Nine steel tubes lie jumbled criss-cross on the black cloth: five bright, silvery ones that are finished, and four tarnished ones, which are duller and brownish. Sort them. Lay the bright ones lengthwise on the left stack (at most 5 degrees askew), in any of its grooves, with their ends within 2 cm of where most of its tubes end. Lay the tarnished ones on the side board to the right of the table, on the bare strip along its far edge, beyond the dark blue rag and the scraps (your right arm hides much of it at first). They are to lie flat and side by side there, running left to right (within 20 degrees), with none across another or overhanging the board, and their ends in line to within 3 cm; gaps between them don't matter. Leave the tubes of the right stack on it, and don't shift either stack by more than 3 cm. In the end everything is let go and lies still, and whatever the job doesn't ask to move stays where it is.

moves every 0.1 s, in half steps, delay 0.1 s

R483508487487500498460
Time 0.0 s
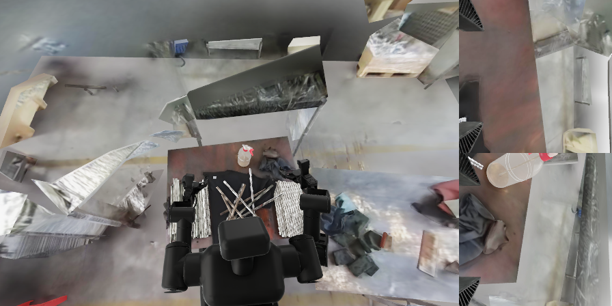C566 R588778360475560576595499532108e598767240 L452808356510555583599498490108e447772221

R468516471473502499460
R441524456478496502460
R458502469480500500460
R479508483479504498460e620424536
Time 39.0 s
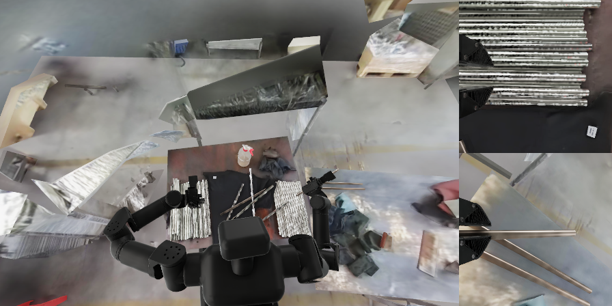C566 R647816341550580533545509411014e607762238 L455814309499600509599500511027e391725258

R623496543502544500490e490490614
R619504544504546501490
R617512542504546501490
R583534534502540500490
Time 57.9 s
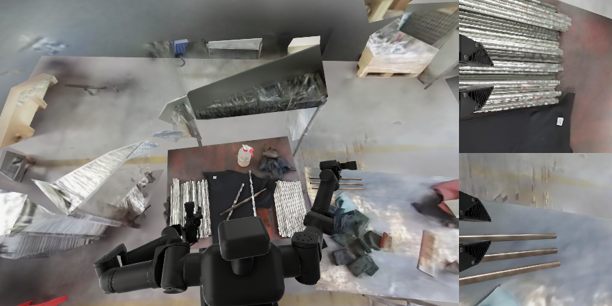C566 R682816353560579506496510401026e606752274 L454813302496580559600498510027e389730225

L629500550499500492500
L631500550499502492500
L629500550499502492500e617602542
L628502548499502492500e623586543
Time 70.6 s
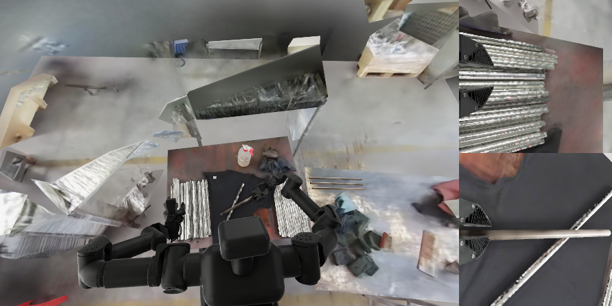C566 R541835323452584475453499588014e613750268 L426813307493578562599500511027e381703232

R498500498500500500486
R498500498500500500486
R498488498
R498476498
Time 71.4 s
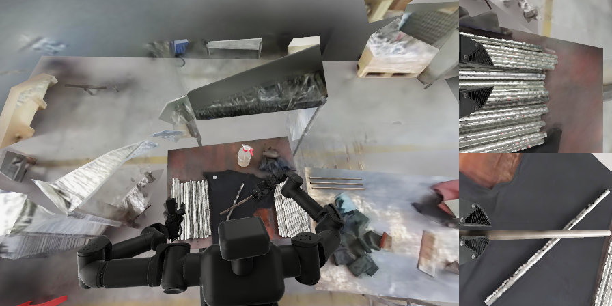C566 R542827322455586476453500588014e616748267 L426813307493578562599500511027e381703232

R498464500
R498484502
R500496502
hold
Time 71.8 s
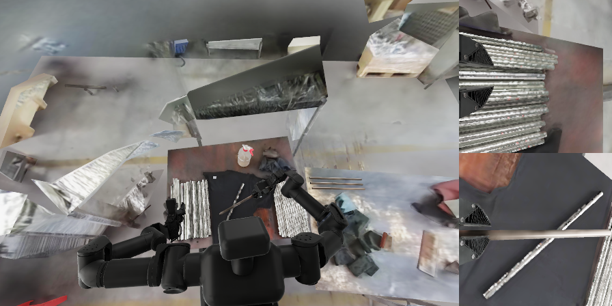C566 R541821322456587477453500588014e619745266 L426813307493578562599500511027e381703232

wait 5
R516496501502514502490
R535492504504528501490
R565492501506544501490
R577490499509556503490
R590492494508560499490
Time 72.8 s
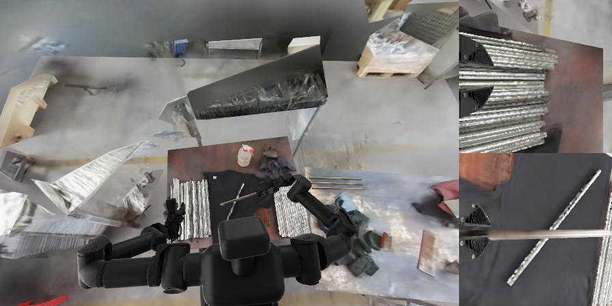C566 R549818325450587493476494597014e627740259 L426813307493578562599500511027e381703232

R588492491508560499490
R588490491508560499490
R589492488506560497490
R589492488503558495490e525442447
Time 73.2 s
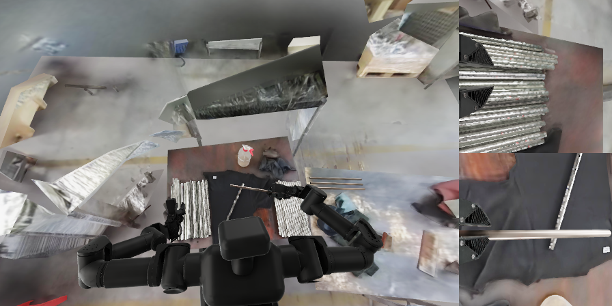C566 R567815326453585522522487597014e638726245 L426813307493578562599500511027e381703232

R588492491503558493490e511476437
R586494495503562495490
R583492497504562497490
R583494508504562497490
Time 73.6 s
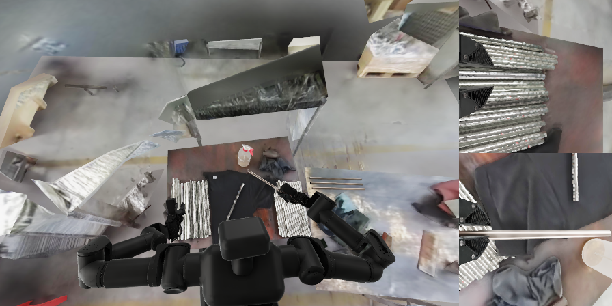C566 R585813326471586542560482578014e639723233 L426813307493578562599500511027e381703232

R580494518504562497490
R579494531502562500490
R574492542504562501490
R577494547504564501490e422610518
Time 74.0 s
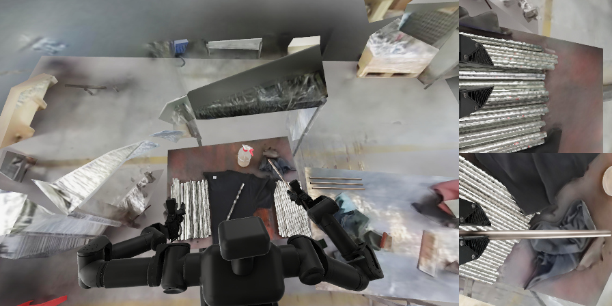C566 R602813328494586550588480544014e631737226 L426813307493578562599500511027e381703232

R573496548503564504490
R572496550505564505490
R572496550505564505490
R571500546503564508490
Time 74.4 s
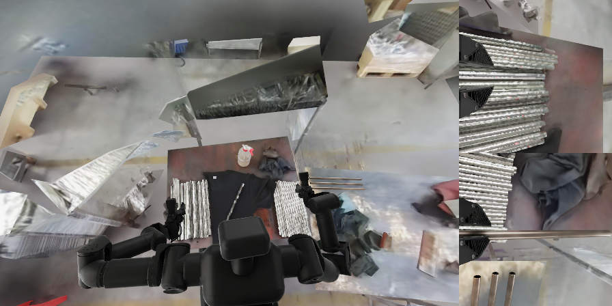C566 R618814336517586548598480501014e614757233 L426813307493578562599500511027e381703232

R570498549506564509490e425540591
R573498546506564511490e435522591
R574502542506564511490
R570502542508564511490
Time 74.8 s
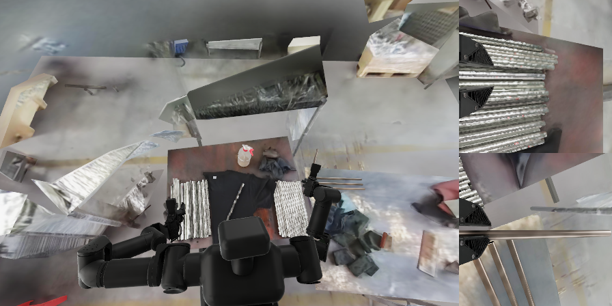C566 R633814343533586538589485457014e598766250 L426813307493578562599500511027e381703232

R569502543508562511490
R570502540510562510490e489478573
R570502540512562510490e502472567
R575506533510562508490
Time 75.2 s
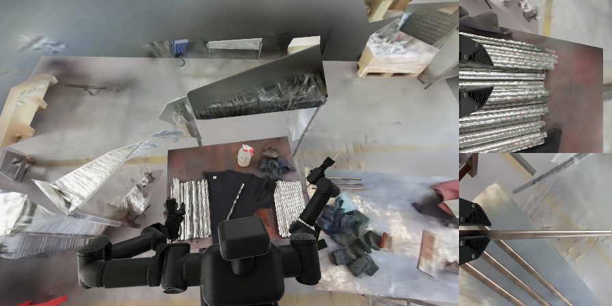C566 R648815351542587526561494421014e591763266 L426813307493578562599500511027e381703232

R574504538512562508490
R566514539515560505490
R563528534515560503490
R540544521511552504490
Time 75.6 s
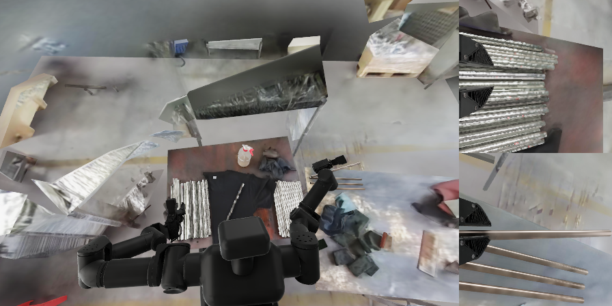C566 R664818358548587514521504402014e591756279 L426813307493578562599500511027e381703232

R521548515511544504490
R505546507507524503490
R498544502500506502490
R502530500
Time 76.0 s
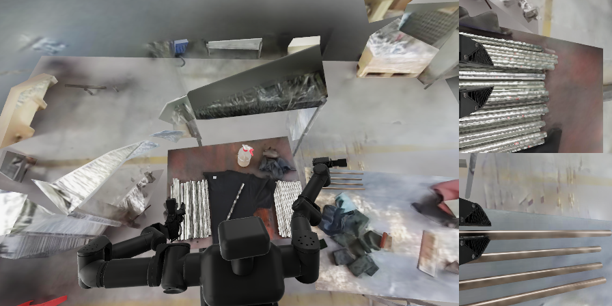C566 R668828361549587507496510401014e593748288 L426813307493578562599500511027e381703232

R502518500
R502506502
hold
R504496499
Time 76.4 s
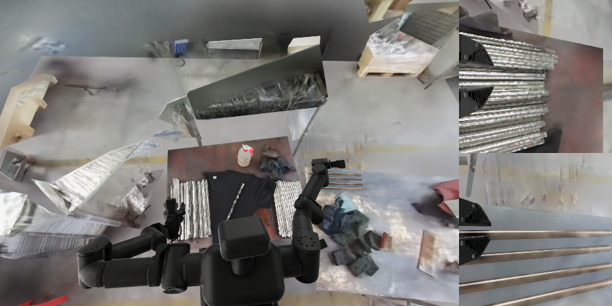C566 R667831361548588507496510401014e595746289 L426813307493578562599500511027e381703232

R504496499
hold
hold
hold
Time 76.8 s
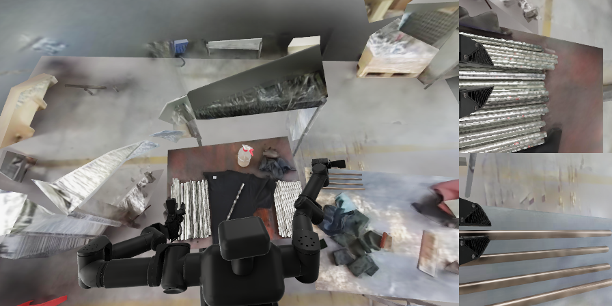C566 R668831361549587507496510401014e595746289 L426813307493578562599500511027e381704232

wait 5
R500500500500500500514 L528502499500506502500
R500500500500500500507 L559504500498512502500
R500500500500500500505 L598504503500518500500
L615502508504522499500
R498488500 L625502506504522497500
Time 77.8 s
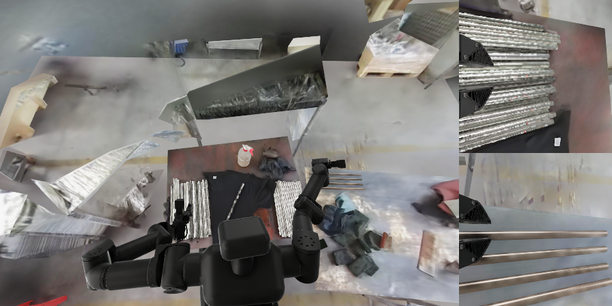C566 R668831361549587507496510401020e595746289 L439815306497579561600503501027e383715229

R498474500 L625502506502522498500
R500450502502500500507 L627502506501522496500
R500436500502500500507 L627502508501522496500
R502440502502500500505 L625504506501522494500
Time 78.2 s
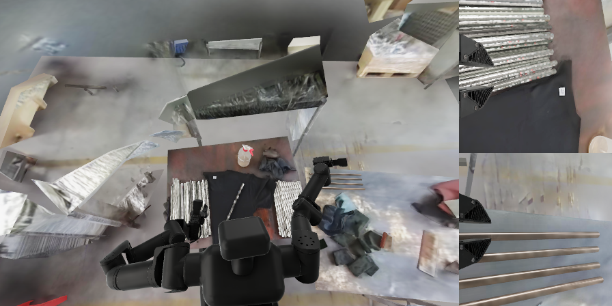C566 R668823361549587506496509400023e593748288 L464816306507579561599503484027e391735227

R500452500 L625504506501522492500
R500476500 L623506505501522492500e568580518
R500494500e511504492 L625504504501522492500e573574522
Re513502492 L610504503499520492500
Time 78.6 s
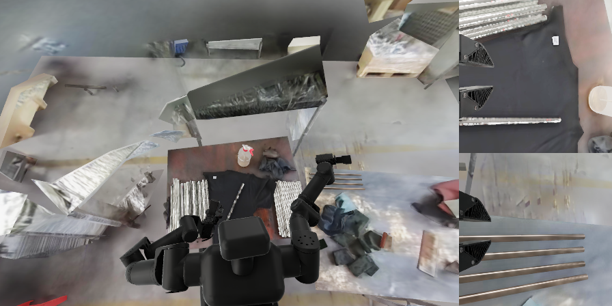C566 R668815361549587507496510401026e591750287 L488818306520579558595498469027e403751230

R505500495 L594502506499518492500
L566502507499512494500
L547502504499508496500
L525500504
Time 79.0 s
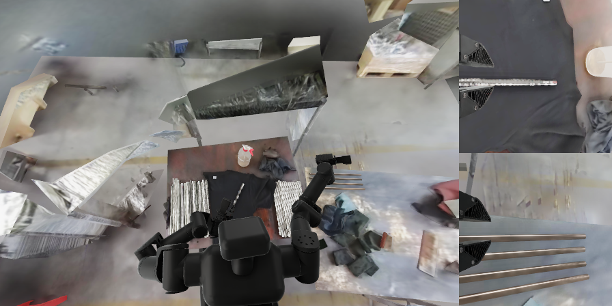C566 R668815361549587507496510401026e592750286 L504819306530579554591494459027e412760235

L511498502
L504498501
L504498501
L504498501
L502498502
L502498502
L502498502
L502498502
L502498502
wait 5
L504530499
L506560501
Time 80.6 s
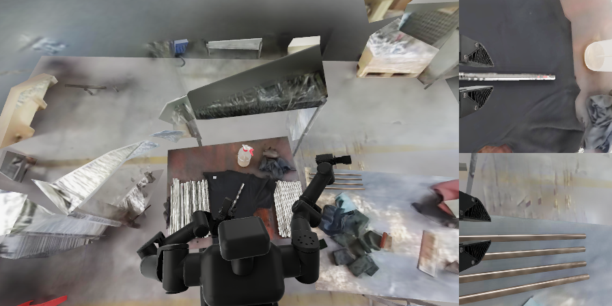C566 R668815361549587507496510401026e592750286 L507820307531578554590493458027e414761236

L505574493
L503562491
L503552491
L501534494
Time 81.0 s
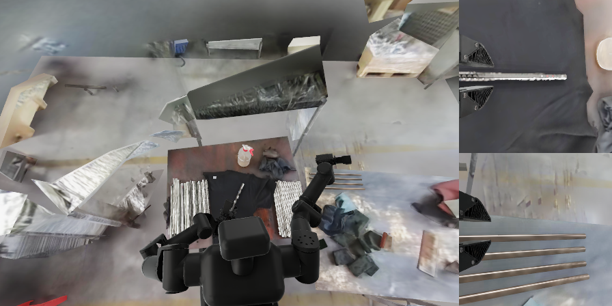C566 R668815361549587507496510401026e592750286 L508831307531578554590494458027e416762235

L501520494
L500508498500500500473
L500504498500500500473
L499504496498500500481
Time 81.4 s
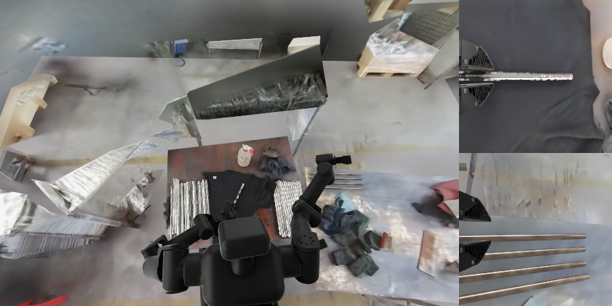C566 R668815361549587507496510401026e592750286 L508834307531578554590494457016e417763235

L499504496498500500488
L499504496498500500488
L497504496500500500488
L497492496
L497480496
L498460498
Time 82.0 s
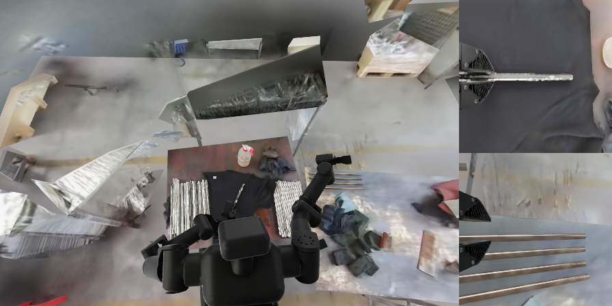C566 R668815361549587507496510401026e592750286 L508834306531578554590493457013e417763234

L496450503
L497444505
L497444507e500500498
L497464507e503502495
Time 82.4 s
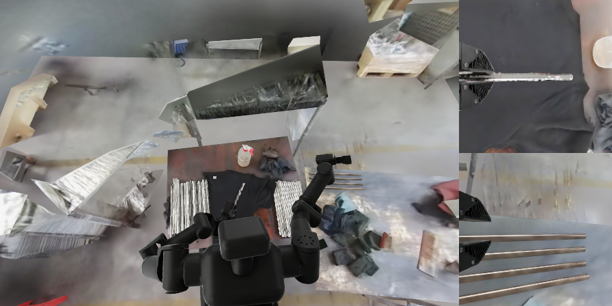C566 R668815361549587507496510401026e592750286 L508824306531578554590494457013e416762235

L500486502
hold
hold
hold
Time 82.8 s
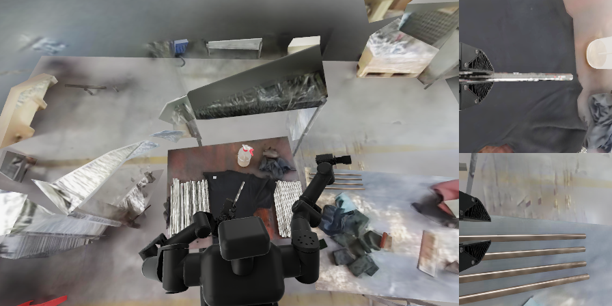C566 R668815361549587507496510401026e592750286 L508821306531578554590494457013e415761234

hold
L471496499500494502490
L441494500501490504490
L400494497502484510490
L377490495504480511490
L369490493502480510490
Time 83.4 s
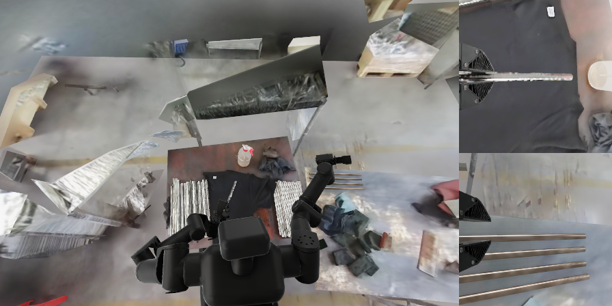C566 R668815361549587507496510401026e592750286 L494820306523578558594498465013e408756230

L368490491502480510490
L367490495501480508490e436418461
L368490491501480506490e439410466
L366490491499478506490
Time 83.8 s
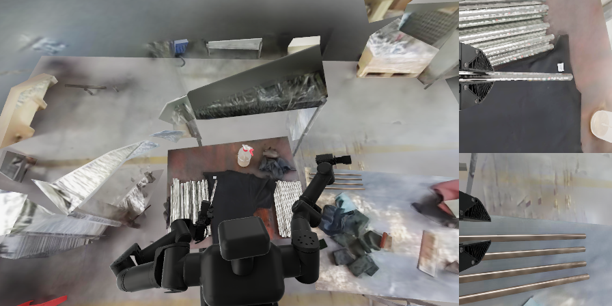C566 R668815361549587507496510401026e592750286 L468817305511578561598503479013e395740223

L368492489499480504490
L371490492500480502490
L366492489498480500490
L368500487498482498490
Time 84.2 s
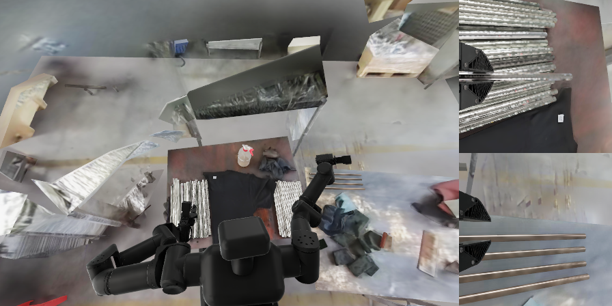C566 R668815361549587507496510401026e592750286 L442814304501578563600502496013e384717225

L368508489498482500490
L400540483496484501490
L431564488498486500490
L468564493498492498490
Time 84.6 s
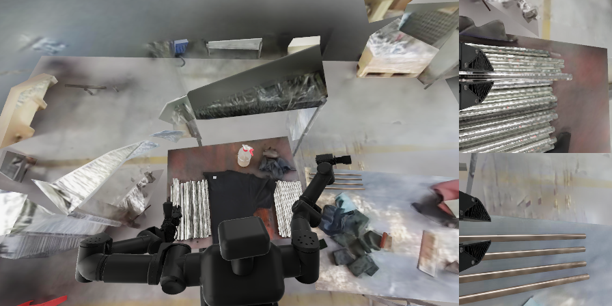C566 R668815361549587507496510401026e592750286 L421818303494578562600501508013e381701236

L488548500
L497528507
L495518507
L495506509
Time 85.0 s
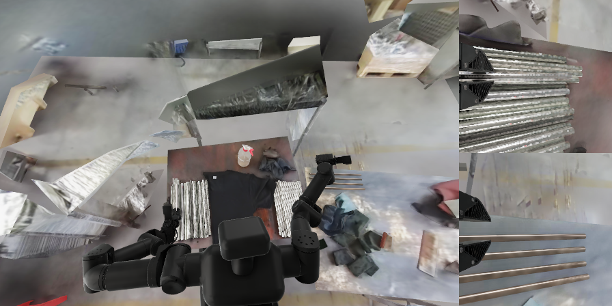C566 R668815361549587507496510401026e592750286 L419827302494579561599500510013e382711227

L497502505
hold
hold
L498500502500500500514
L498500502500500500508
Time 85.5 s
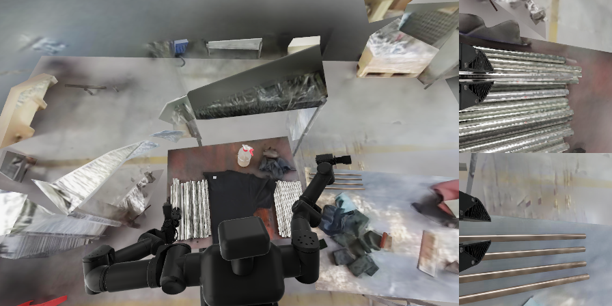C566 R668815361549587507496510401026e592750286 L418828302493579561599500510014e382712226

L498500500500500500506
hold
hold
hold
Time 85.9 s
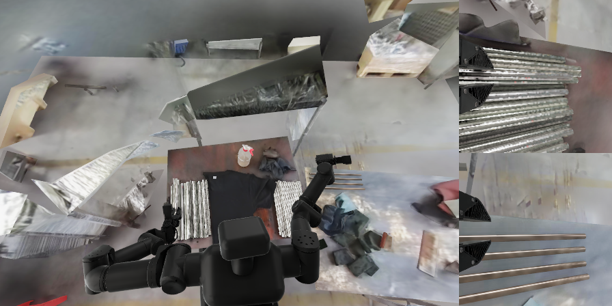C566 R668815361549587507496510401026e592750286 L418828302494579561599500510020e382711227

L498486500
L498472500
L502434500500500500529
L501406496500500500529
L505412495498504502522
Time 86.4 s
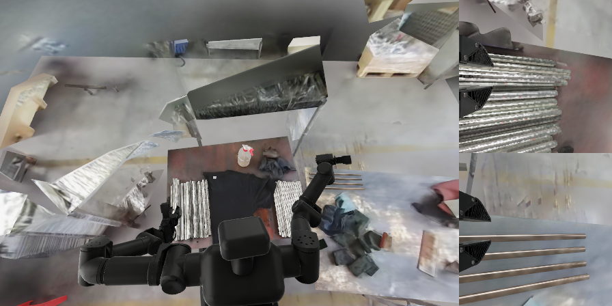C566 R668815361549587507496510401026e592750286 L418818303493578562599499512034e381701235

L502432489496502503509
L501462496
L500488498
hold
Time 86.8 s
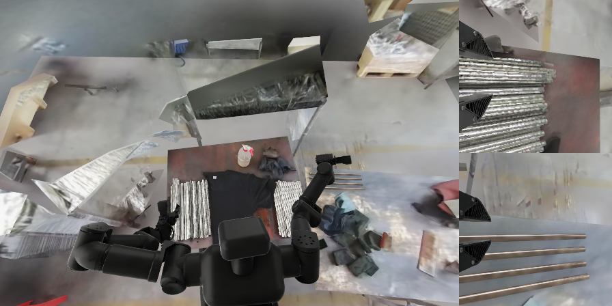C566 R668815361549587507496510401026e592750286 L418807303493579561599500511049e384685247

hold
hold
hold
hold
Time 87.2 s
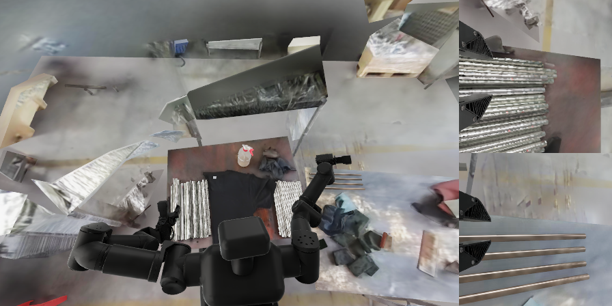C566 R668815361549587507496510401026e592750286 L418807302493579561599500511049e384685247

hold
hold
hold
hold
